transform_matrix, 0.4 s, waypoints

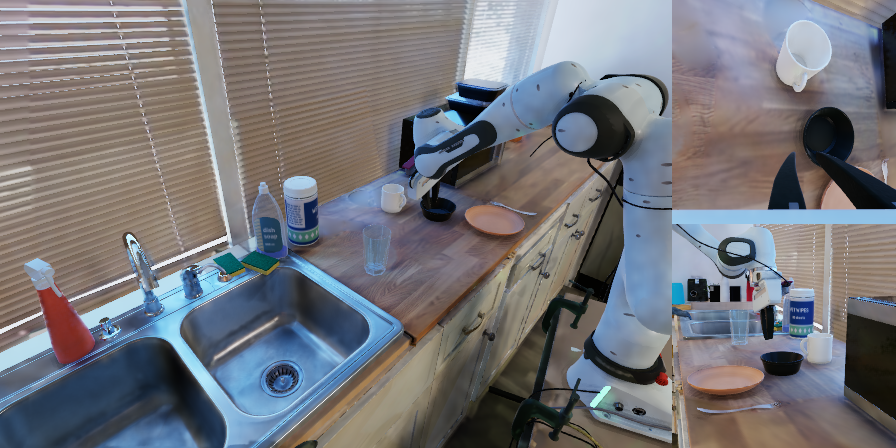R 558 -290 290, -4 -27 -96, -17 -95 27, 32. Camera 200 789 878, 49 -70 -52, -82 -57 -1
matrix: 0.984 -0.173 -0.043 0.558 -0.178 -0.946 -0.270 -0.290 0.006 0.273 -0.962 0.290; gripper: 0.032

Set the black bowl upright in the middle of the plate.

matrix: 0.980 -0.189 -0.062 0.571 -0.199 -0.930 -0.310 -0.301 0.001 0.316 -0.949 0.279; gripper: 0.030
